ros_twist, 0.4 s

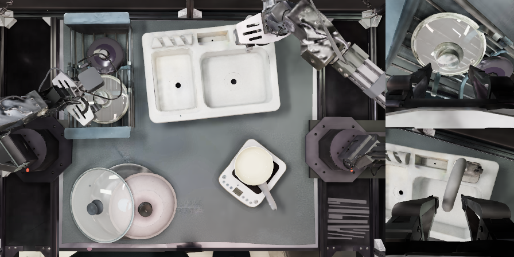R 290 -159 211, 17 19 -97, 28 -95 -14, 33. L 154 275 102, 19 -27 -94, 81 58 -1, 55. Camera 48 -4 959, 2 -1 -100, 0 -100 1

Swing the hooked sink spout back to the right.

right_twist: {linear: {x: 0.020, y: -0.048, z: 0.002}, angular: {x: -0.15, y: -0.16, z: 0.67}}
right_gripper: {position: 0.032}
left_twist: {linear: {x: -0.157, y: 0.017, z: 0.074}, angular: {x: -0.13, y: -0.10, z: -0.50}}
left_gripper: {position: 0.055}
